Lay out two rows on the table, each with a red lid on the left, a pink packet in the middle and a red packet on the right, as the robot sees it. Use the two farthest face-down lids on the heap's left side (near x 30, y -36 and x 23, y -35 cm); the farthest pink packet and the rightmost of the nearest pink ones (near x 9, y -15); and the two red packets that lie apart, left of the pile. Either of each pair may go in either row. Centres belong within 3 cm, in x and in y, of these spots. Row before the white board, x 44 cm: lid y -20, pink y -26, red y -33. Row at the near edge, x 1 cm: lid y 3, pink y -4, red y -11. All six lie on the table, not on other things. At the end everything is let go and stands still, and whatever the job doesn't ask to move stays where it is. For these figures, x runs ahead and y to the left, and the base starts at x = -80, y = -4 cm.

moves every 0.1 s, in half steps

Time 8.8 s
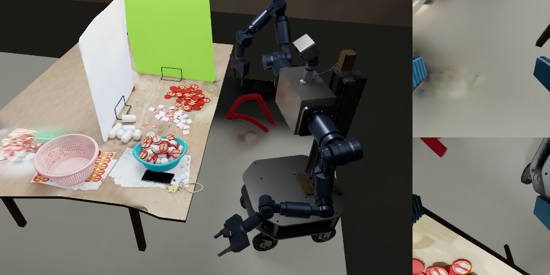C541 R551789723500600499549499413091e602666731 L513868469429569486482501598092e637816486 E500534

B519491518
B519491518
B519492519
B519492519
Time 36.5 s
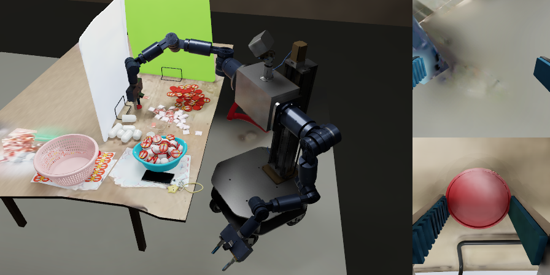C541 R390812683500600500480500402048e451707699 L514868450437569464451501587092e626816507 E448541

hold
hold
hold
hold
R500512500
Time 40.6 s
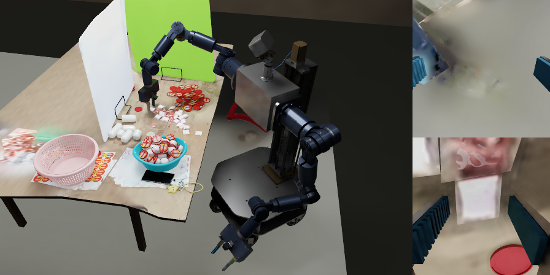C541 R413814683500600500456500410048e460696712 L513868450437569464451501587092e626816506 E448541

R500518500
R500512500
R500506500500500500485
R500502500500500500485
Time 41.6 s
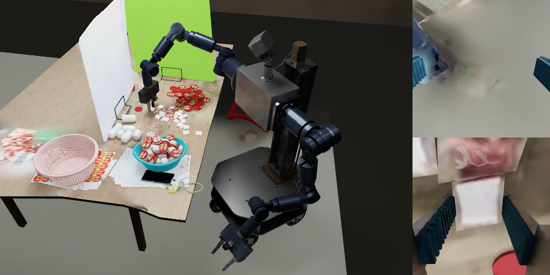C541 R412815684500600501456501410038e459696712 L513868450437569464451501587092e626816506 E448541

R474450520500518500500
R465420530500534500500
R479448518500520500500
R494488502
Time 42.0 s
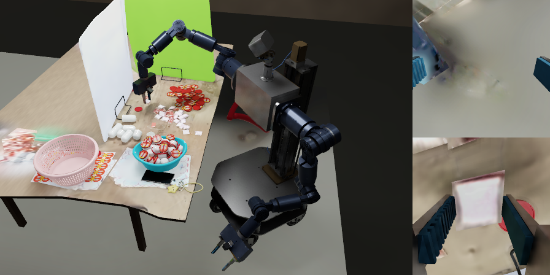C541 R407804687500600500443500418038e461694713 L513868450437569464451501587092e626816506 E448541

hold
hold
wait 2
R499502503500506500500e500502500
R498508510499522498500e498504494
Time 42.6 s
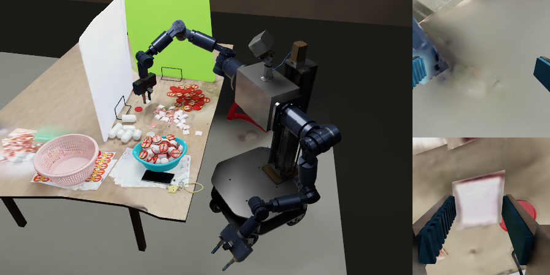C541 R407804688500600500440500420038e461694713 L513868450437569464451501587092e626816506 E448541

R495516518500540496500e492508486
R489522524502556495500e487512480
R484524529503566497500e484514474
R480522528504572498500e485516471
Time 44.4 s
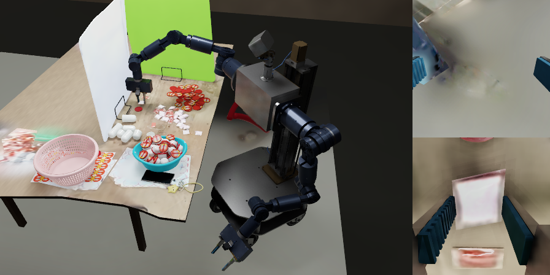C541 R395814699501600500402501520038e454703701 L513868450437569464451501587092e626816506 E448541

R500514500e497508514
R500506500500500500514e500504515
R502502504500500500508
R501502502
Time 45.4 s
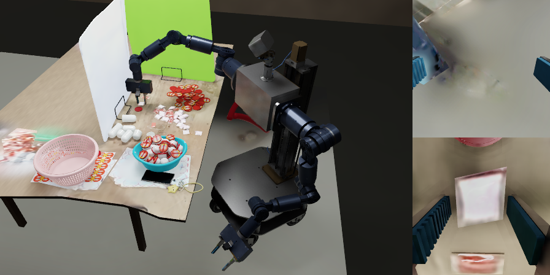C541 R395814698501600500402501519046e454703703 L513868450437569464451501587092e626816506 E448541

R507444482500516500500
R514420468500532500500
R508448477501520502500
R501486493
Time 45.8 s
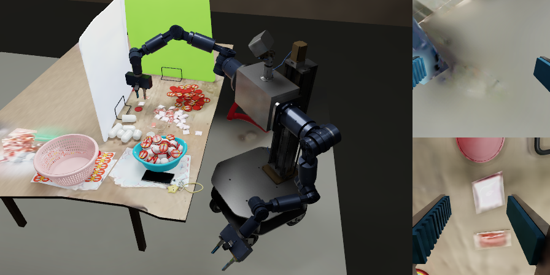C541 R397803695500600500406500534046e458696702 L513868450437569464451501587092e625816506 E448541

hold
hold
hold
R503502472500494500500e499498487
R518508401498480501500e504488453
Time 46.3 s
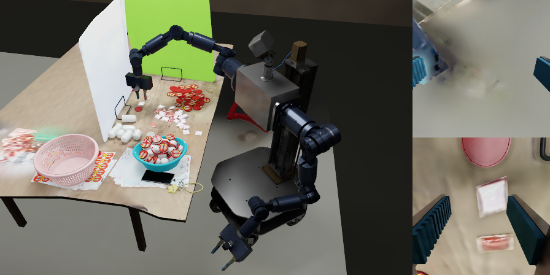C541 R398804690501600500405500530046e458695698 L513868450437569464452501587092e625816506 E448541

R546516325498466501500e509476411
R578522292498458501500e520470386
R602526303500456500500e532470384
R605526350502464499500e535476400
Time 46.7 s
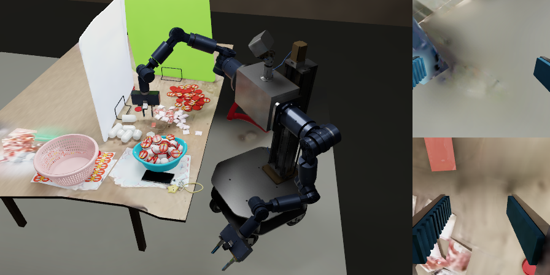C541 R415809650501600500400501501046e462690678 L513868450437569464451501587092e626816506 E448541

R575518411502476499500e527486436
R530508468502490499500e512496473
R504502494
hold
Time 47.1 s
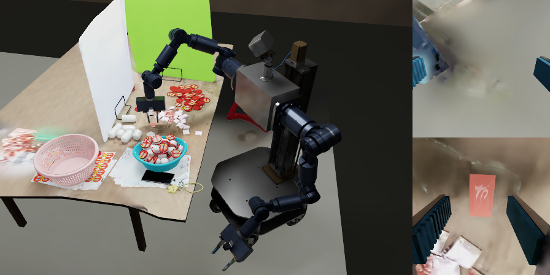C541 R421810642501600500400501494046e465688671 L514868449437569464451501587092e626816507 E448541

hold
hold
R500512500500506500486
R497524499500512500486
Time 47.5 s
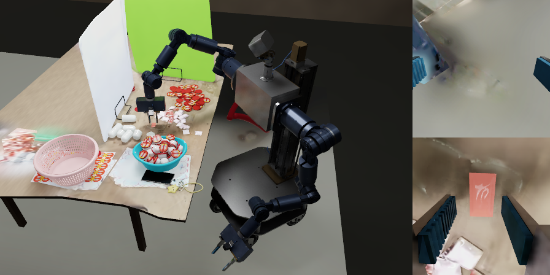C541 R421811643501600500400501497036e464689671 L514868450437569464451501587092e626816507 E448541

R496518500500506500495
R499516498e484512518
R500522500e483516520
R499520503
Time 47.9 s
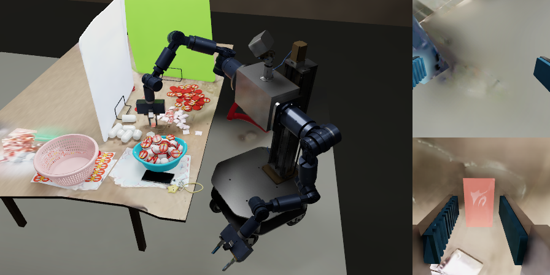C541 R421815642501600501400501499034e462691672 L514868450437569464451501587092e626816507 E448541

R500510500
R500504500500500500481
R500502500500500500482
R500502500500500500492
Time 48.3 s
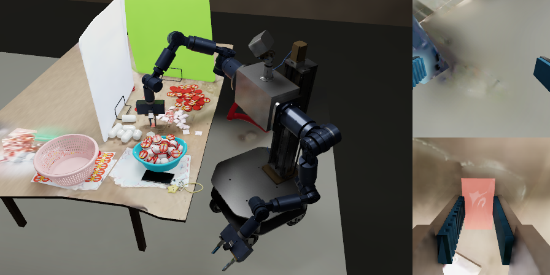C541 R420816642500600500400500498023e461692672 L514868450437569464451501587092e626816507 E448541

R500502500500500500493
R501502502500500500493
R503488501
R502476499
R517446499500510500490
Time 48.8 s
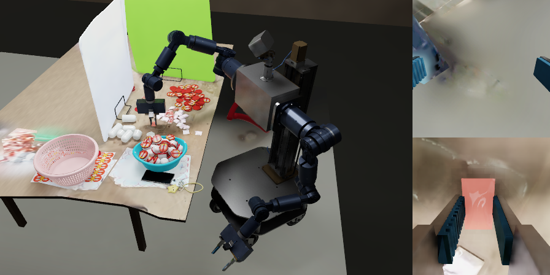C541 R421814642501600501400501498022e462691672 L514868450437569464451501587092e626816507 E448541

R535420500500518500490e538442527
R549416498501518502490e546436532
R556422498501518502490
R532456497498510501504
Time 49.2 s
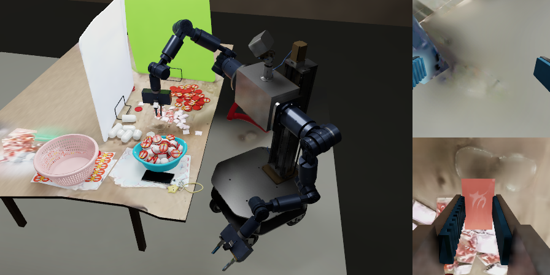C541 R431797642500600500401500514022e472678678 L514868450437569464451501587092e626816507 E448541

R506488499
R498500501500500500490
hold
hold
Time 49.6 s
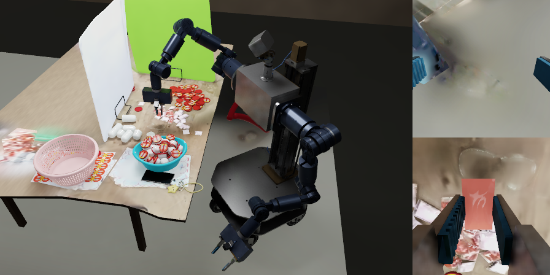C541 R432796642500600500401500514022e473677678 L514868450437569464451501587092e626816507 E448541

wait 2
R503502501503496501490e502500499
R511510504506484504490e505498496
R520518507509470507490e509494492
R531524506510456509504e512492488
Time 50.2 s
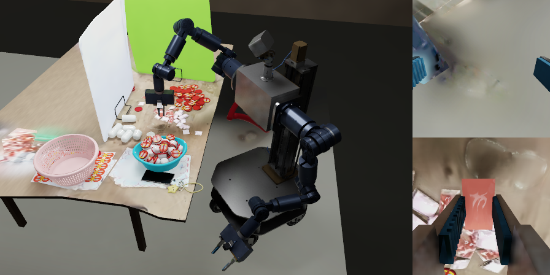C541 R434798643498600504400498503022e473677677 L514868450437569464451501587092e626816507 E448541

R543528503512444508500e515490485
R556530498512434508500e518490481
R571532489509424505500e520490481
R591534483507420501500e520490481
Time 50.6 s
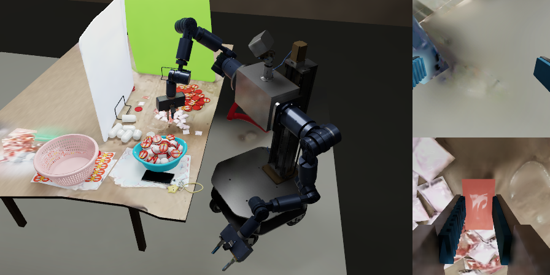C541 R449805643489599509414495449022e478674673 L514868450437569464451501587092e626816507 E448541

R608532482503418497500e522490480
R624528484501420491500e523490482
R632524489499426487500e521492482
R631518496498434486500e517494484
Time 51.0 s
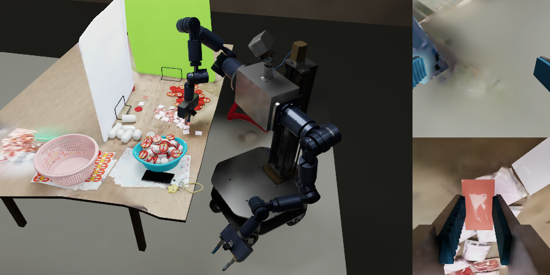C541 R475811640493600503455499411022e482672670 L514868450437569464451501587092e626816507 E448541

R616512502498446486500e516494487
R592508506499460487500e512496488
R556504504499476492500e507498495
R520502502498490496500e502500499
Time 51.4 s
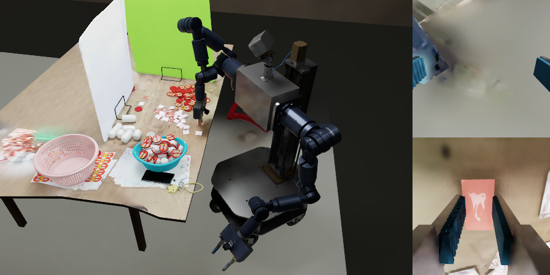C541 R491812641500600501479501402022e484671668 L514868450437569464451501587092e626816507 E448541

hold
hold
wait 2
R500510500
R500520500
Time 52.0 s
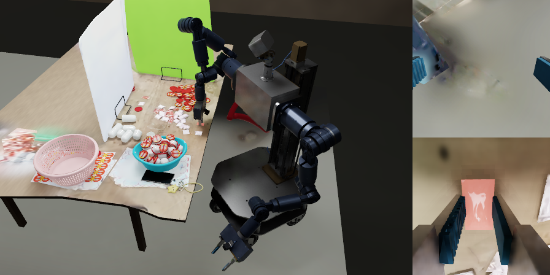C541 R492813641501600500480500402022e485671666 L514868450437569464451501587092e626816507 E448541

R500518500
R500512500
R500506500501500502514
R500502500501500502509
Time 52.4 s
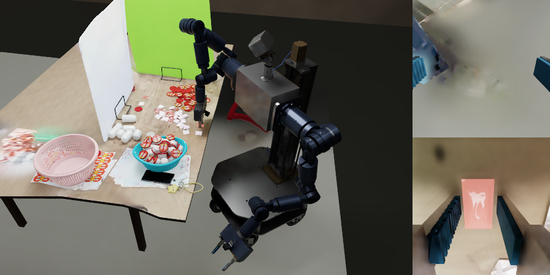C541 R492815641500600501480501402031e487672662 L514868450437569464451501587092e626816507 E448541

hold
hold
hold
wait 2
R500488500
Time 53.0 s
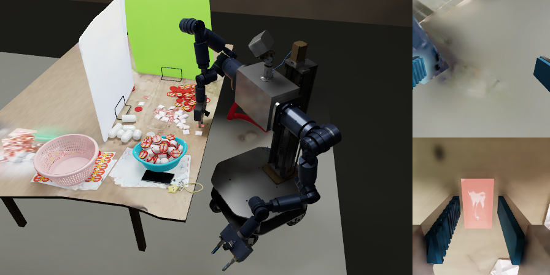C541 R492815641500600501480501402031e487671663 L514868450437569464451501587092e626816507 E448541

R500476500
R500438500499508498539
R500406500499514498539
R493394514500518500523e499478631
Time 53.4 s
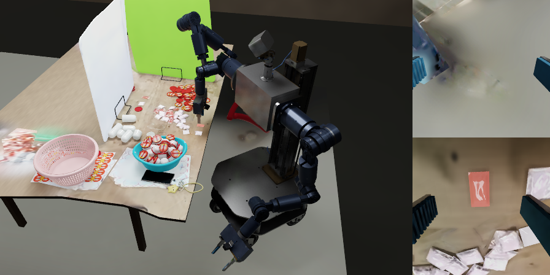C541 R492800642500600501475501403070e482669681 L514868450437569464451501587092e626816507 E448541

R485394526500516500500e517482626
R490440517500510500500
R499486503
R500500500
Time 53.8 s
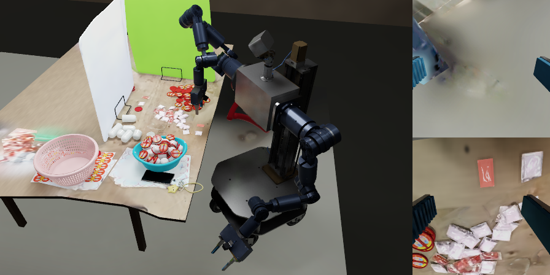C541 R490790644500600501469501405070e484667695 L513868450437569464451501587092e625816506 E448541

hold
hold
R499504503499504498500e500502504
R490508513501514497500e501502508
R479514527503526497500e505500511
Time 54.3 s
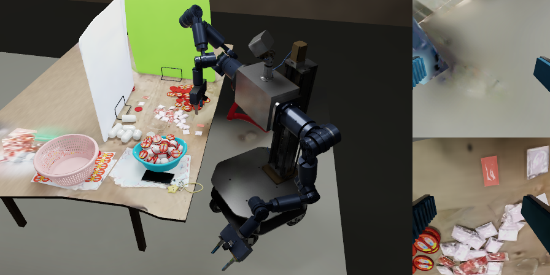C541 R489791647501600502463503407070e484667696 L513868450437569464451501587092e625816506 E448541

R468520538503540497500e506500515
R460524548503552497500e508500518
R452526560502560495500e507502521
R447528569503568497500e508502523
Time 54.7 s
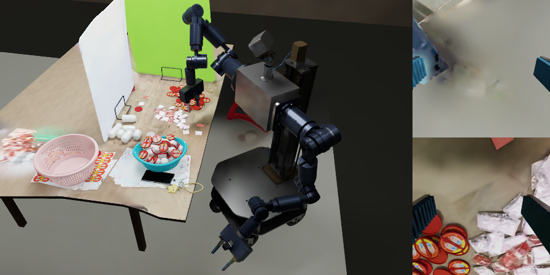C541 R480796658505600503429506430070e486667699 L513868450437569464451501587092e626816507 E448541

R444528577503574497500e506504524
R443528586502576499500e507506527
R444528592501580502500e506506530
R444528598501578502500e504508529
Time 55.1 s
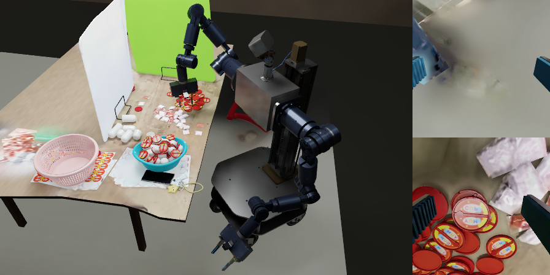C541 R468802676507600501402507480070e487668705 L513868450437569464451501587092e626816507 E448541

R450526600502574504500e504510529
R456524600502570504500e504510529
R463520596501564506500e503510527
R473516588501556506500e505508526
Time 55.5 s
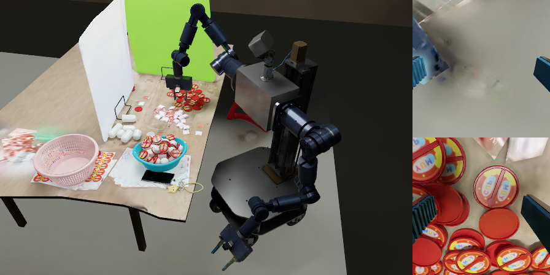C541 R459807697503600500405503530070e488669710 L513868450437569464451501587092e626816507 E448541

R481514576502546504500e502508521
R488510558502534504500e500506515
R493506534501518502500e502504510
R497502512501506502500e500502504
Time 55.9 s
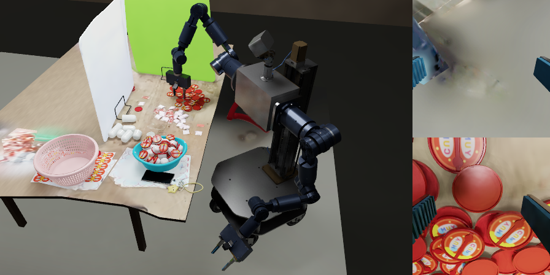C541 R457808707501600500413501549070e488670713 L513868450437569464451501587092e625816507 E448541

hold
hold
hold
hold
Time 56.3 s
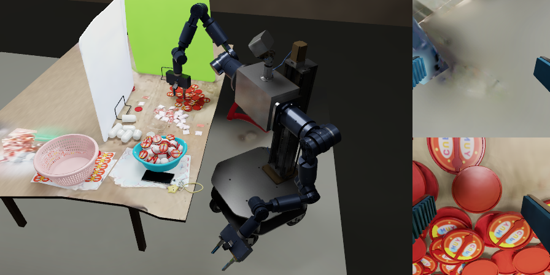C541 R457808707500600500413500549070e488670713 L513868450437569464451501587092e625816507 E448541

R500514496500500500486
R499524492500500500486
R501524493499500498495
R501522497
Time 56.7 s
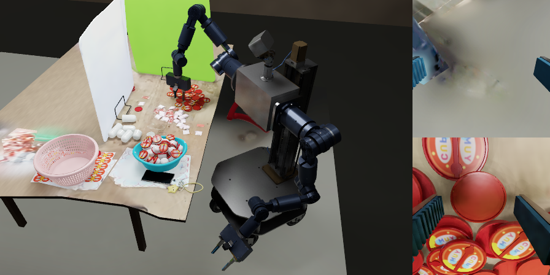C541 R457812706501600500413501549058e485672712 L513868450437569464451501587092e625816507 E448541

R500524500
R500518500
R502510499
R500504500500500500479
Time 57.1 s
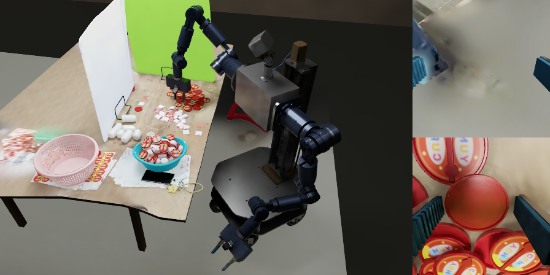C541 R456815706501600500413501549053e482674711 L513868450437569464451501587092e625816507 E448541

R500502500500500500480
R500502500500500500490
R500502500500500500490
R500500500500500500490
R500488500
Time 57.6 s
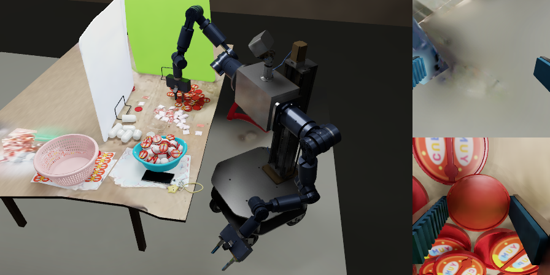C541 R456815706501600500413501549048e483673711 L513868450437569464451501587092e625816507 E448541

R500478500
R504446483500484500490
R509420466500468500490
R504448474501480502490
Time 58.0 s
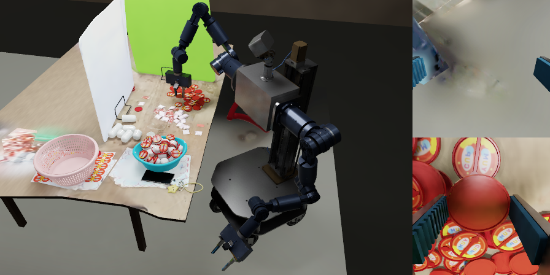C541 R458804702501600500408501538048e491669713 L513868450437569464451501587092e626816507 E448541

R499486494
hold
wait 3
R498500496500494500490e499500498
R493498488503480501490e494500487
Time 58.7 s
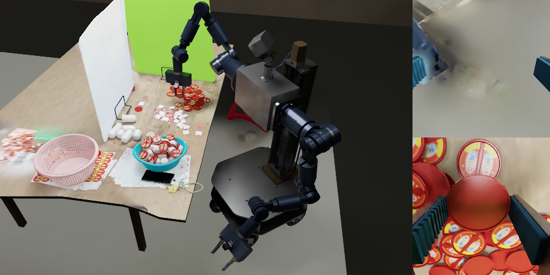C541 R457803701501600501406500534048e492668712 L513868450437569464451501587092e625816507 E448541

R484494474509460500490e485498471
R478494459513440499490e478498453
R478496444514424498490e472500440
R479498426515410495490e468504431
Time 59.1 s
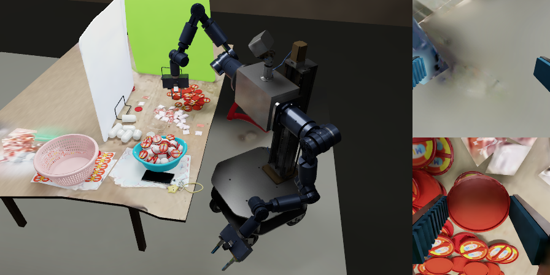C541 R453801691499600509401500485048e488667702 L513868450437569464451501587092e625816507 E448541

R483504405517398493490e464510422
R492512386516392491490e461516415
R506518369512386488490e462524412
R523526357510382487490e462530412
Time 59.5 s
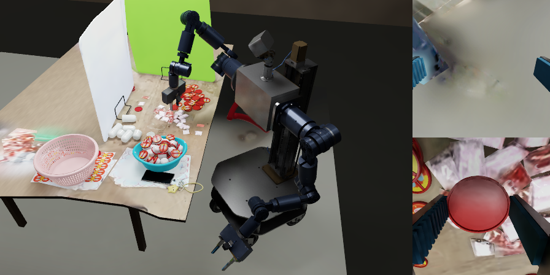C541 R452804666494599516445510417048e480671685 L513868450437569464451501587092e625816507 E448541

R541532347507384486490e463538414
R560532341504388483490e464544417
R577530345499394483490e468548422
R587528353494402485490e472548431
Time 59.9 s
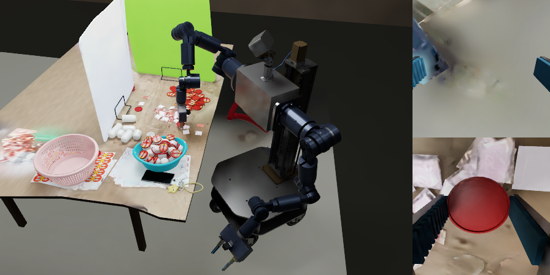C541 R465810632494599511526512404048e473680668 L513868450437569464451501587092e626816507 E448541

R591522367492414486490e476548440
R588514386490426487490e482544449
R578508408489442490490e487538460
R561504434492460492490e490530472
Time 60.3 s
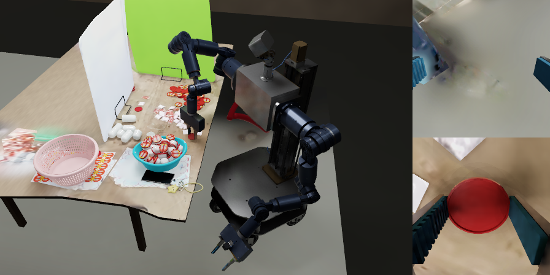C541 R481812610499600502570502428048e469688658 L513868450437569464451501587092e626816507 E448541

R536502463496476495490e495518483
R513500486497492499490e498506494
hold
hold
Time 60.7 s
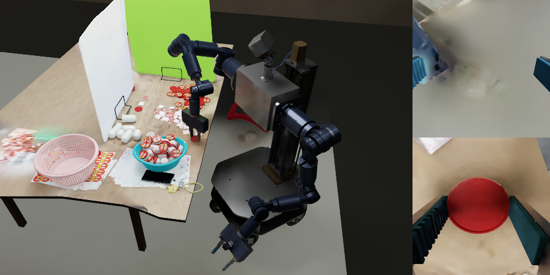C541 R484812606499600500575500434048e469690656 L513868450437569464451501587092e626816507 E448541

hold
hold
R501512502
R500522500
R500518500
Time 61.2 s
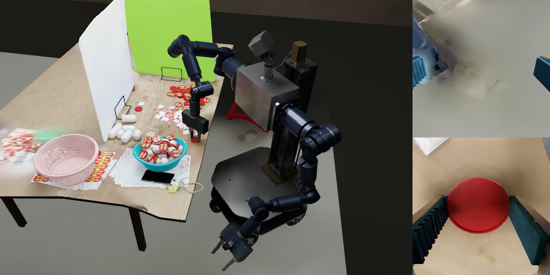C541 R484814607500600500575500434048e468691656 L513868450437569464451501587092e626816507 E448541

R500512500
R500506500500500500514
R500502500500500500508
hold
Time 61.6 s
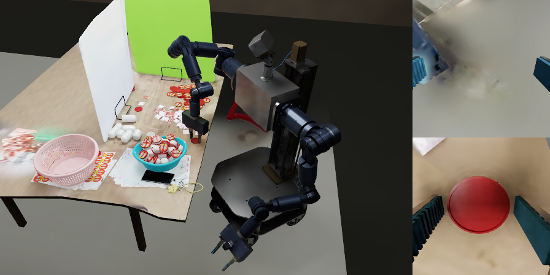C541 R484815607500600500575500434057e468691655 L513868450437569464451501587092e626816507 E448541

hold
hold
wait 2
R500488500
R501474502
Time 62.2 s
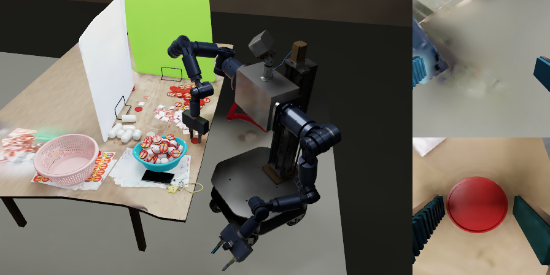C541 R484814607500600500575500433057e469690656 L513868450437569464451501587092e626816507 E448541

R501438506
R503406512
R499394522
R496392530
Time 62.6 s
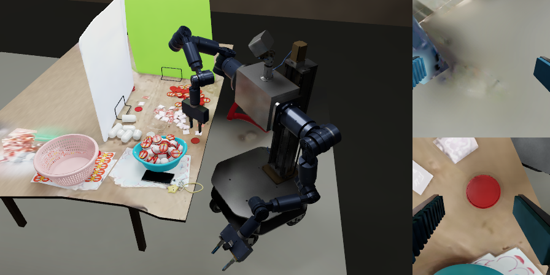C541 R485795610500600500575500434057e470682666 L514868450437569464451501587092e626816507 E448541

R495406535
R498422536
R498458520e520472531
R498490505e516484506
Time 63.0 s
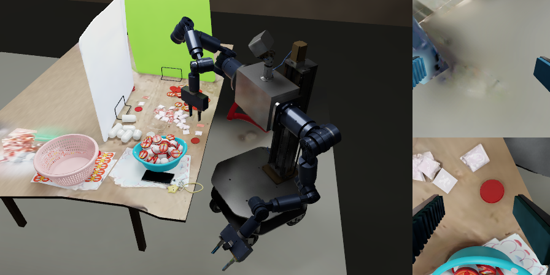C541 R484782616500600500575500433057e473676677 L513868450437569464451501587092e626816507 E448541

hold
hold
hold
hold
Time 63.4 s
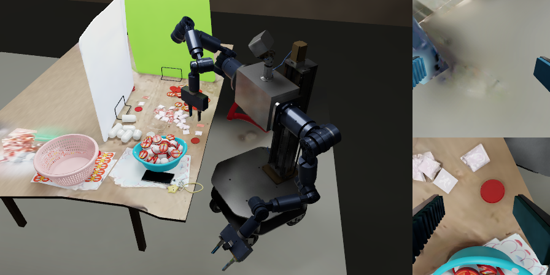C541 R484782616500600500574500433057e474675677 L513868450437569464451501587092e626816507 E448541

hold
hold
hold
hold
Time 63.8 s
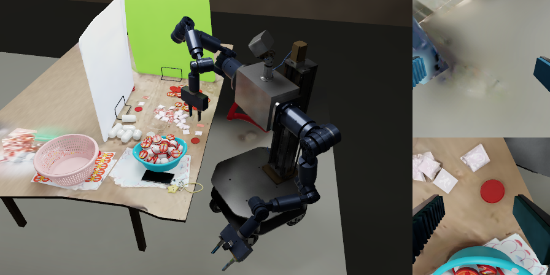C541 R484782616500600500574500433057e474675677 L513868450437569464451501587092e626816507 E448541

hold
hold
hold
hold
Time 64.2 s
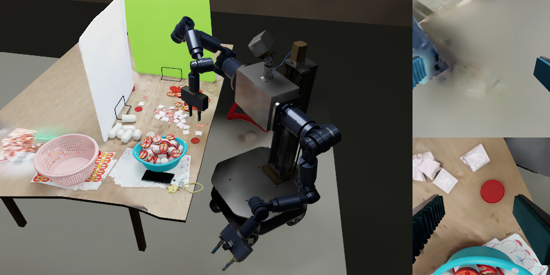C541 R484782616500600500574500433057e474675677 L513868450437569464451501587092e626816507 E448541

done
